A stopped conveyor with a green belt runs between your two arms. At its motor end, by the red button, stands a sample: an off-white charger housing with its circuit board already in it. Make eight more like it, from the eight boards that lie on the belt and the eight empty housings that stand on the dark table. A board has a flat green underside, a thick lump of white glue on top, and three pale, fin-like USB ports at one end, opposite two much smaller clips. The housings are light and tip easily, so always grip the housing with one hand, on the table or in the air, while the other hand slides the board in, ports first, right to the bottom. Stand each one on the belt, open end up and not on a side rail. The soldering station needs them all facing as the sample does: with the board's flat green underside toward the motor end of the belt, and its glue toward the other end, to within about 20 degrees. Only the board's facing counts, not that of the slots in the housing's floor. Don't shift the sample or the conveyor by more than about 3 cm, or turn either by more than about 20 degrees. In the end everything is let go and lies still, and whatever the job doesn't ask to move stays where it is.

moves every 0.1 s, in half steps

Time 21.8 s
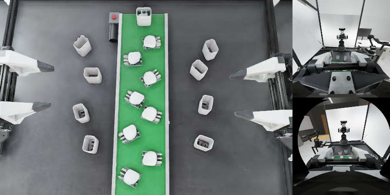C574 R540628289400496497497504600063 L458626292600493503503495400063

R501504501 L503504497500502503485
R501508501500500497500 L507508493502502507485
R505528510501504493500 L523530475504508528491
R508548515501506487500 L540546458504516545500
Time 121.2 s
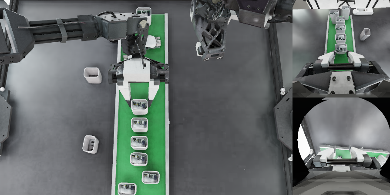C574 R535672336497600500513500401054 L495689303501570429400501500042

R499486510 L500508492
R497488509 L500506492
R497488509 L500504492
R499490507 L500504492
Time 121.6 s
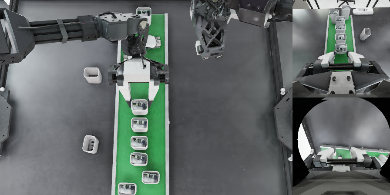C574 R535671337497600500512501401054 L495689303500570429400501500042

R500492506 L500504492
R500494503 L498504493
L501502496
hold
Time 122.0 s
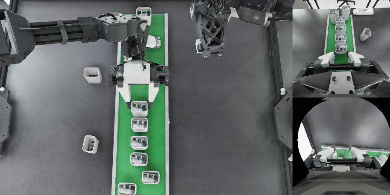C574 R535671338497600501511501401054 L495690302500570428400501500042

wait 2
L500500500500500500517
R499500501 L500500500500500500517
L504478504501500496515
L510456510503500491500
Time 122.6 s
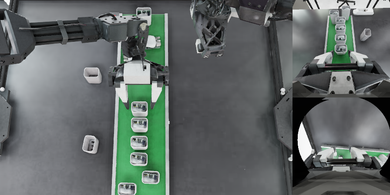C574 R535671338497600501511501401054 L495689301500570428400501500057

L507436513503500491500
L506420517504500493500
R476506499499498499500 L459414538501498499500
R452512499 L413414558500496503500
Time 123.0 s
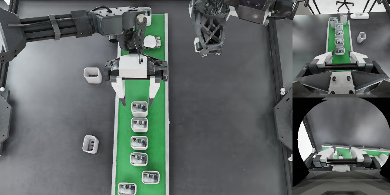C574 R533670339496600501511502401054 L492680303499569428400501502057

R409526494497498494500 L357438593499488507506
R378536489496494493500 L324464611499486510506
R360544486497496494500 L346498613500490506500
R355546487499498499500 L380522610501498501500
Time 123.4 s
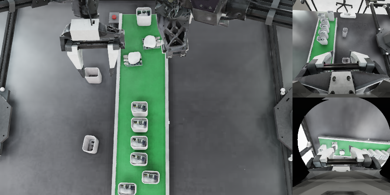C574 R512675339498600500511500401054 L466675321501568427400498496063

R374550488502498504500 L436546588503508497500
R394554487503498506500 L474558574505514494500
R436546489502500507500 L494558547503510497500
R469540490 L498548526
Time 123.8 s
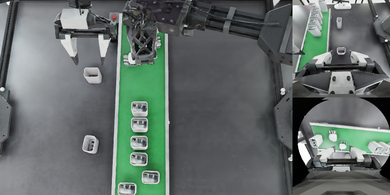C574 R496683338495600502511502401054 L461684331499569427400501503063

R488522492 L498530517
R497518492 L496516513
R501512490 L497508511
R503512489 L496506510
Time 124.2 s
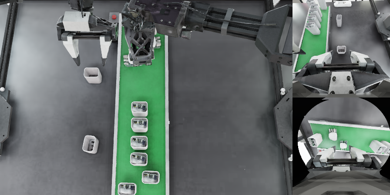C574 R495684339493600502511503401054 L461687332499569428400501503063

R504510490 L496504510
R504510490 L496504510
R503510491 L496504510
R501508490 L496500510
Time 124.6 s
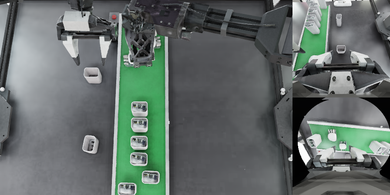C574 R495686338494600502511502401054 L461687332499569428400501502063

R500504494 L499500504
hold
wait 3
R501504501 L500504497
R500510500 L500512494
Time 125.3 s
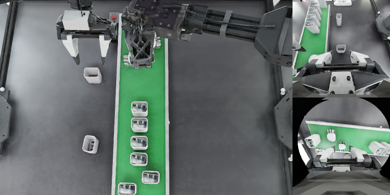C574 R495686337494600501511502401054 L461688333499569428400501502063

R499522501 L500528489
R497532503500500497500 L498544479
R496538502 L498550473
R497538503 L499552469
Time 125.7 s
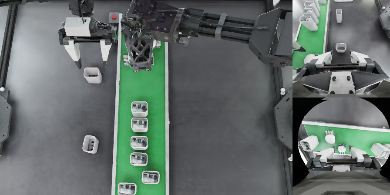C574 R495692337496600501511501401054 L461694332500570429400502501063

R497528503 L501540470
R499520501 L499530475
R500512503 L498516482
R500506503 L497510483
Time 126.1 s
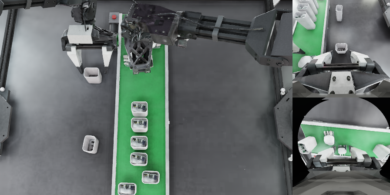C574 R494695337496600501511501401054 L461698330500570429400502501063

L497506486
L497504486
L497504486
L498504487
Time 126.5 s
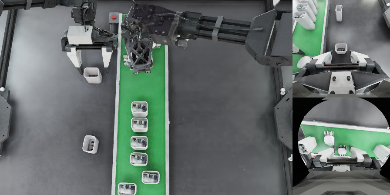C574 R494695337496600501511502401054 L461698329500570428400501502063

L497504489
L498502493
hold
hold
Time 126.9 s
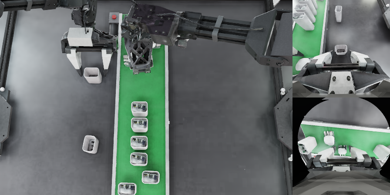C574 R494695338496600501511502401054 L461699328499569428400501502063

hold
R500500500500500500460 L500500500500502500460
R500498500500500500460 L499500501500500500460
R494474503502500504460 L506480505503500497460
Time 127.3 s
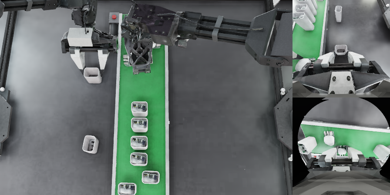C574 R495695337496600501511502401034 L461699328499569428400501502042

R489450506503500508466 L512462511505500494460
R489436503502500507466 L510440510505500494460
R487422505503500508466 L510422510505500494460
R492416503503496508490 L509416505505498494490
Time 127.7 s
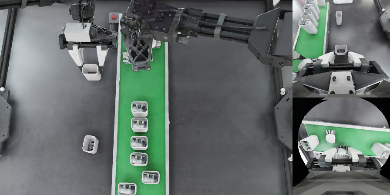C574 R495690338496600501511502401034 L461692328499569428400502503042

R492416500503492508490 L509416503504498493490
R493424493505476513490 L513430498501490490490
R492436485508464515490 L517442494497482486490
R495442470513442524490 L522458488491468480490
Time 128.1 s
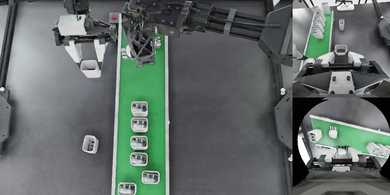C574 R494681336491600503527505404034 L463682326507568427400507497042

R496450460518426528490 L526468487488456478490
R496446452526408533490 L534470485485442475490
R497444448534400537490 L539468482482434472490
R496440446544396538490 L543468478484432474490
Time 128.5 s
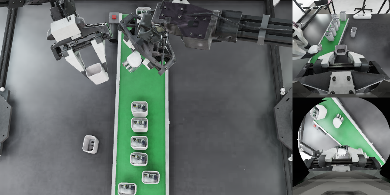C574 R495674328470595506572527436034 L468679321540557428409518464042

R496442446549396541490 L545468476484430476490
R494438445558400541490 L546468477485432481490
R494434445562404542490 L549468477488436483490
R494430445569408540490 L549472472490442488490
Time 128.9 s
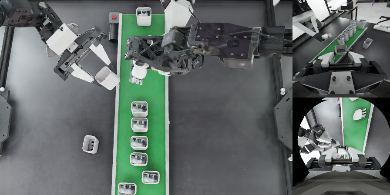C574 R495666318444582509583556504034 L475676315571546447433523430042

R494430445575412540490 L547472470490446490490
R493430446582418542490 L546476472490450493490
R494434445585422541490 L545478473490454496490
R494434445589430543490 L545482473489456497490
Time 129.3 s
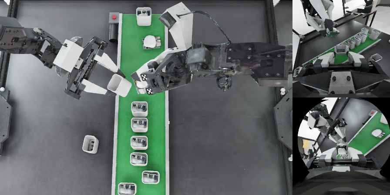C574 R495656309422561510550552569034 L483673309585542467457520412042

R497434448590440547490 L545484473486458500490
R497440451585450539490 L542488473485462505490
R497446456576458530490 L540488475483464506490
R495462468553474523490 L538488478483468506490
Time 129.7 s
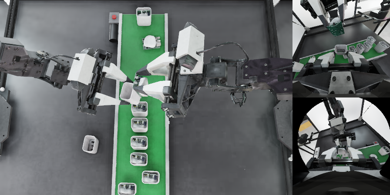C574 R495648302408540507514515598034 L490673303589543484477510403042

R495474476540482519490 L538486481485472505490
R493492487526490513490 L534484488489478503490
R490504490514494511490 L529484489490482502490
R487518496506498505490 L524484495494488500490
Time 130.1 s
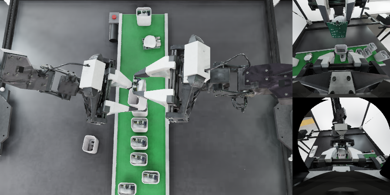C574 R494646300405532507507501600034 L494673299588546492490502401042

R487526499 L518486498496494499490
R489522497 L514486502
R491516497 L511488503
R493512499 L511488503
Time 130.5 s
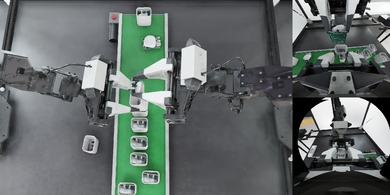C574 R493649300405531507507500600034 L495672299588546493491501400042

R494508497 L511486503
R494506497 L509492503
R494504497 L504496501
R494504497
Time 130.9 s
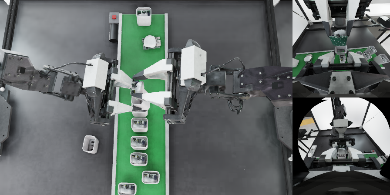C574 R493649300405531507507500600034 L496671299589545493491502400042

R494504497
R496502499
hold
hold
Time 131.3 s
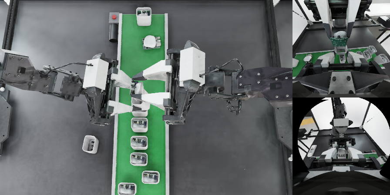C574 R493650300405532507507500600034 L496671299589545493491501400042

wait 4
R497502500
R496504499500500497490
R493508499498500496490
R489508497497500494490
R490510499
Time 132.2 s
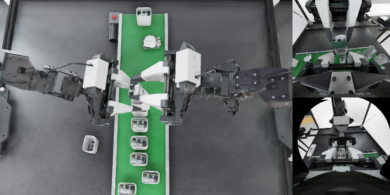C574 R492652300406534506507500600034 L496671299589545493491501400042

R491512497
R497518497
R501522499
R507530498
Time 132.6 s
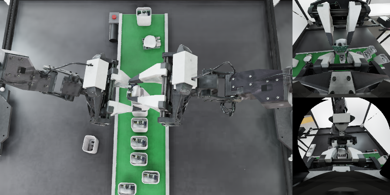C574 R491654300406534507507500600034 L496671299589545493491501400042

R513540498
R513540498
R514540497
R511532497
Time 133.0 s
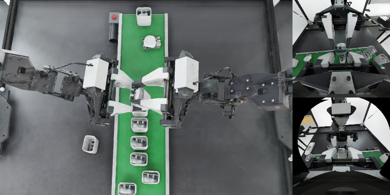C574 R492660299406533507507500600034 L496671299589545493491501400042

R510524498
R507514498
R507510498
R506508500
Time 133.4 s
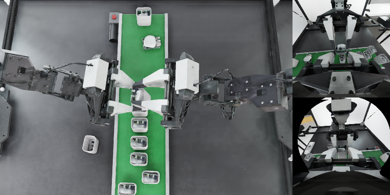C574 R493661299406533507507500600034 L496671299589545493491501400042

R507510498
R506508500
R504506498
R503502500
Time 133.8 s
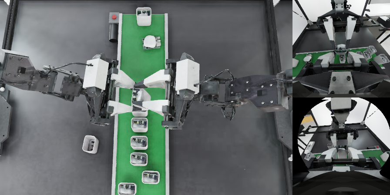C574 R493662299406534507507501600034 L496671299589545493491501400042

hold
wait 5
R500500500499500499514
R500500500500500500509
R500498500500500500508
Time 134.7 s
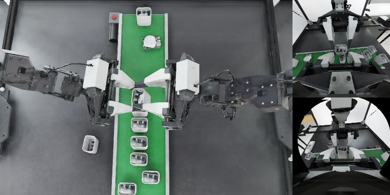C574 R494663299406535506507501600042 L496671299589545493491502400042

R500496503
R508490500
R517482502
R534470502
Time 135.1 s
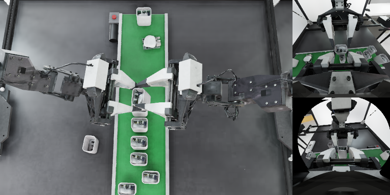C574 R496661299407535506507501600042 L496671299589545493491501400042

R545464502
R550470511505502494500 L501496501501504499490
R549480524508504488500 L500494503503506497490
R552498544513504477513 L500484514507522487490
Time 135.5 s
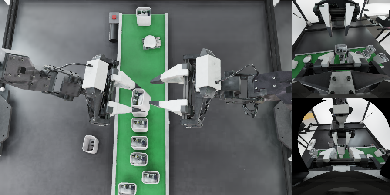C574 R504657300408539507507497600045 L496670298589544489487503401042

R554512562517506467513 L502476521512536478490
R563522579523508455508 L500480533512554478490
R569524587524506448500 L498486531512570481490
R569520593521504446500 L495500531513588493490
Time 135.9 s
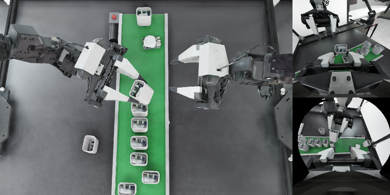C574 R517662313423562516506481598055 L496667304585534460454512412042

R569516593514506444500 L492514529516600501490
R571516591507506440500 L488536530526612516490
R572514593505502439500 L487548532538620527490
R572518593497500436500 L487566529546608535490
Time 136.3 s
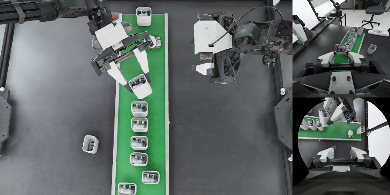C574 R531665328451585520498476597055 L495673311539550423408514462042

R573522594491500434500 L489572526551594540490
R572522590483500437500 L496566507539564529490
R569520584478498438500 L500554494525538518490
R559516572476500450500 L503542491513516507490
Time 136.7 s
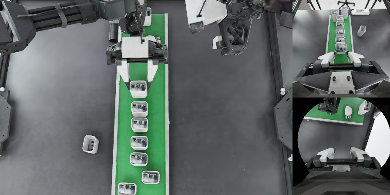C574 R545669342486599510489488599055 L494685313500569427400501501042

R547512558476500458500 L505534491506504500490
R529506539484500474500 L505526491
R516502526490498485500 L504522490
R505498515496498493500 L503510489
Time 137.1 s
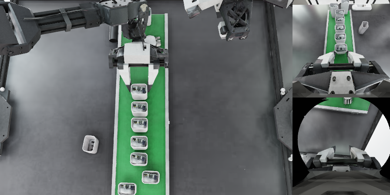C574 R551671348502600501488500599055 L495689313500570429400500501042

R500498508 L501502490
R497498506 L501500490
R497496506 L503498491
R496496507 L503498491
R496496507 L503498491
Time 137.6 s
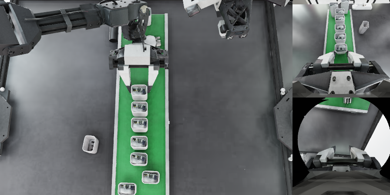C574 R551670349503600500488500599055 L495690313500570429400500501042

R499500504 L501498493
L501496496
L501494499
L501494499
L501496499
L500494500
L500494500
hold
L501496501
hold
L500496503
hold
L501496501
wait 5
L500498500500500500517
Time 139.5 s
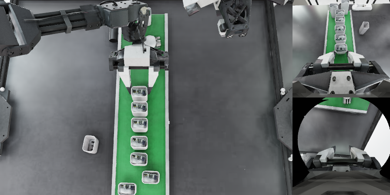C574 R550670349503600500488500599055 L495690312500570429400501501042

L500500500500500500517
L506478505503500497515
L510456510504500493500
L509440514504500493500
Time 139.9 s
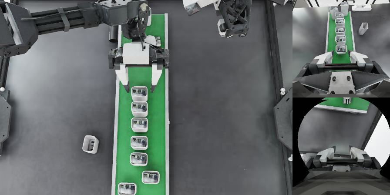C574 R550670349503600500488500599055 L496686313501571429400503502057

L506436517
R496500502 L500438514496496499500
R494500500 L495438514490492496500
R479504499499498499500 L485452505474474489506
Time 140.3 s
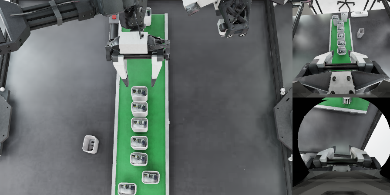C574 R550670349503600500488500599055 L495675313504568427400506500058

R466508501 L477468495457460484506
R446510496497496497500 L463490478444432480500
R433512495497496497500 L457500464436410481500
R423514494497496497500 L449506458449392484500
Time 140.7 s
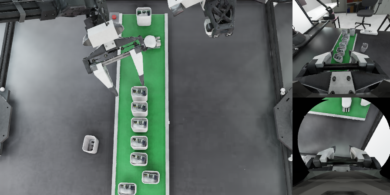C574 R541672350504600499486502599055 L488672306544540419410513458063

R418516494 L445514453460384493500
R415516494500498497500 L439522451482394502500
R413514493 L432532447495406509500
R415512494 L429538441506426517500
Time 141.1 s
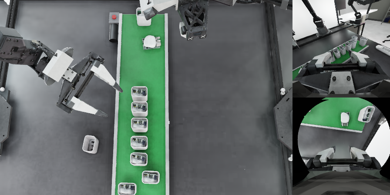C574 R527675350506600498486502599055 L478671296585530458452513413063

R415512494 L429542441509440522500
R415512494500500503500 L428548443508454529500
R415512494 L425552443502464535500
R418510494502502504500 L425558446494472541500
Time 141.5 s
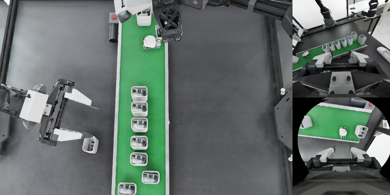C574 R513679350506600498486502599055 L467674285589542484475516405063

R421508494503502506500 L429558447486478544500
R432506493504502507500 L441560455481484543500
R445510492503500506500 L449562463480488542500
R463514493503500506500 L465562478488492536500
